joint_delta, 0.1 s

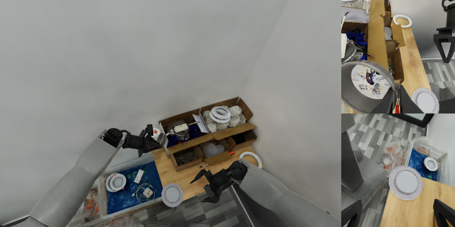R joints -2 -40 44 93 15 23 60, 296 -69 174, -28 72 -63, 82 52 23, 87. L joints 4 36 -26 -91 13 16 61, 468 108 274, 6 -85 -52, -96 -20 21, 8. Torso joints -30. Base. Camera 158 57 998, 56 0 -83, 0 -100 0

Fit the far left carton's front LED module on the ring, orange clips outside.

R509495480481421533500501 L454505532481533487483492 B500500500
